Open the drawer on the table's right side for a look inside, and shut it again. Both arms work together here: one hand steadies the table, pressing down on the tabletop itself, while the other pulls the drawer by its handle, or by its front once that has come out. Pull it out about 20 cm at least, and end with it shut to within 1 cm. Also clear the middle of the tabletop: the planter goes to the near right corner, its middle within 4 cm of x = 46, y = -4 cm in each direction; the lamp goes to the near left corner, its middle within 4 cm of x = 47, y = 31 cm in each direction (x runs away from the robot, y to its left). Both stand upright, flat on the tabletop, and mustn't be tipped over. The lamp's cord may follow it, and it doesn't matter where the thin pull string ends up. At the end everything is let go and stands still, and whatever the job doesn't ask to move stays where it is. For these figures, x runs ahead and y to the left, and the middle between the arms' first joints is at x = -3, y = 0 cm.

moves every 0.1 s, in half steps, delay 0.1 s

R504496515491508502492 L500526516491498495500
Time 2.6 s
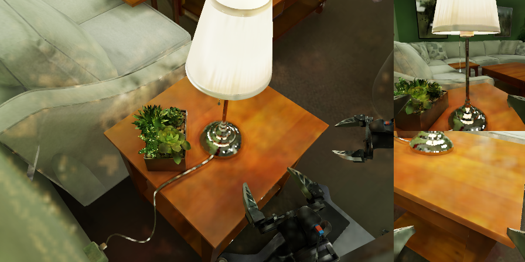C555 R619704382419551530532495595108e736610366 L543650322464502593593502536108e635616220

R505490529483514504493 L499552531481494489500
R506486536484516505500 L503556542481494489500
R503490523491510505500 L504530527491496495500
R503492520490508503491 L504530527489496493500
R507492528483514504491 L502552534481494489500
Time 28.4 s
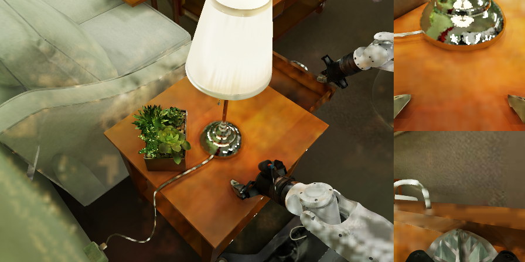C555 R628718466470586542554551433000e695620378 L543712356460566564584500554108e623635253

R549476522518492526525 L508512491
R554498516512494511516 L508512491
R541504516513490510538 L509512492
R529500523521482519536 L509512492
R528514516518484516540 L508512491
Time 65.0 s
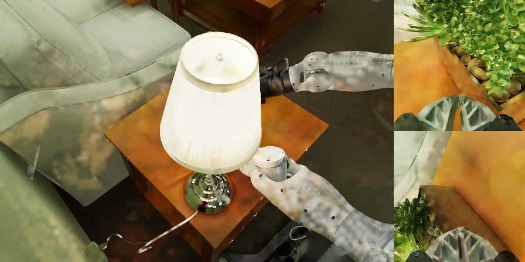C555 R530693417419556516557582501000e645608367 L510698382450552569585512552000e595634272

R520520499
R520522499496500495500
R520524499496502495500
R521524501496502495500
R522524498
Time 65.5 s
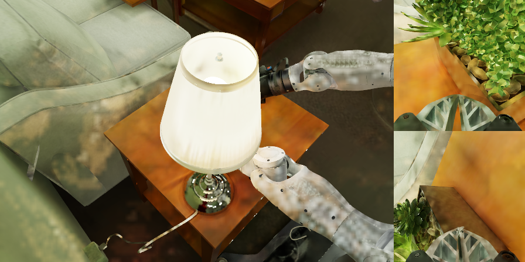C555 R530693417419556516557582501000e644607367 L510698382450552569585512552000e595634272

R523526500495500497500
R524526501495500497500e497494503
R521524501496502495500
R519522498
R519524498
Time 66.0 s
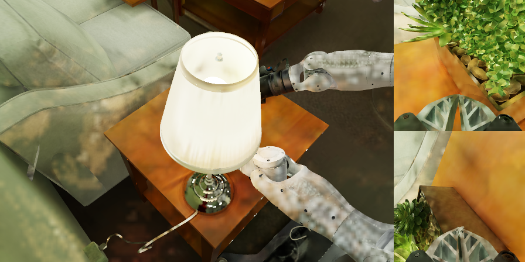C555 R530693417419556516557582500000e644607367 L510698382450552569585512552000e595634272

R520522499
R520522499
R521522501
R522522498
R520522499
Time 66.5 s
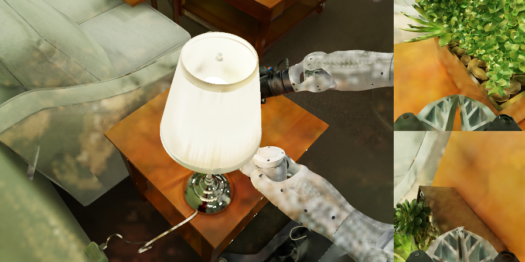C555 R530693417419556516557582500000e643606367 L510698382450552569585512552000e595634272

R522524498496500495500e515516503
R522524498e518520503
R523526500496500495500e518518503
R521524501496500495500e518520503
R524524501495502497500e515516503
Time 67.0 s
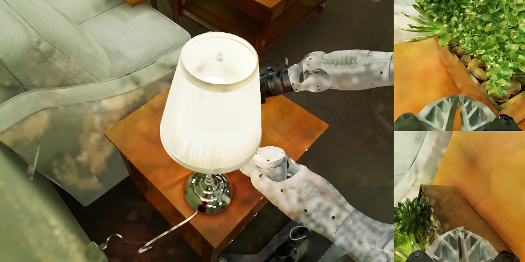C555 R530693417419556516557582502000e642605367 L510698382450552569585512552000e595634272

R526528500495502497500
R523526500496502495500e513512503
R517520499496500495500e513514503
R518520501495500497500e517518502
R521524501495502497500e515516503
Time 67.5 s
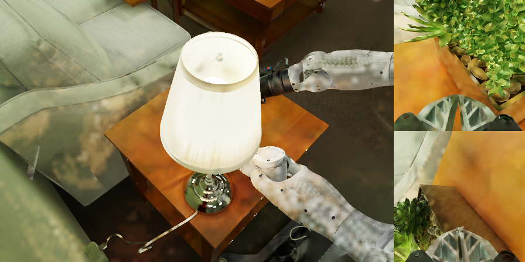C555 R530693417419556516557582501000e642605367 L510698382450552569585512552000e595634272

R526528500496502495500
R523524500496500495500
R523524500496500495500
R520522499e510510502
R519524498e511512501
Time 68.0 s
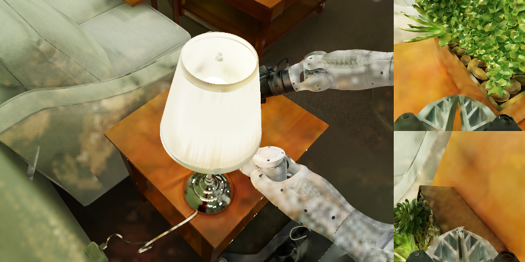C555 R530693417419557516557582501000e643606367 L510698382450552569585512552000e595634272

R519524498495502497500
R523526500495502497500
R524526501496502495500
R524526501496502495500
R523524500496500495500
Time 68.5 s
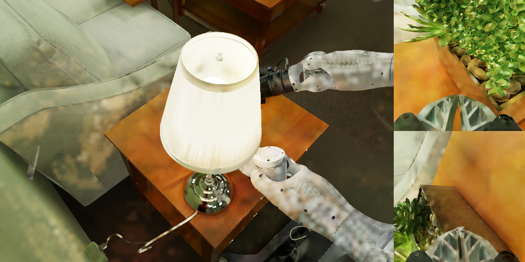C555 R530693417419556516557582501000e643606367 L510698382450552569585512552000e595634272

R520522499
R520522499e511512501
R520524499
R524528501495502497500
R524526501495502497500
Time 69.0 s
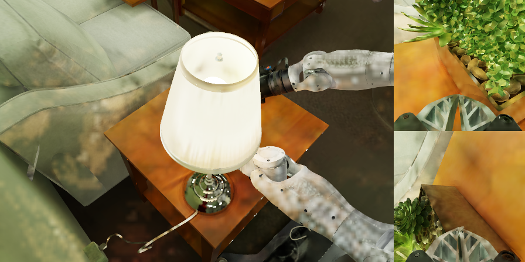C555 R530693417419556516557582501000e643606367 L510698382450552569585512552000e595634272

R524526501496502495500
R523526500496502495500
R523526500496502495500
R520522499496500495500
R520520499
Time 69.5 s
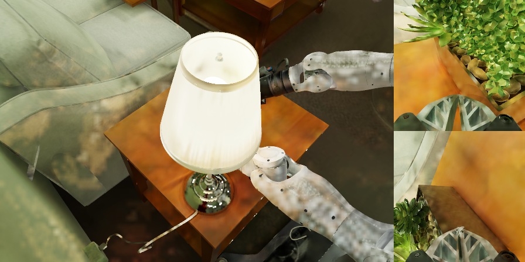C555 R530693417419556516557582501000e643606367 L510698382450552569585512552000e595634272

R520522499
R520522499e511512501
R520524499e511512501
R520524499495502497500e511512501
R523526500495502497500
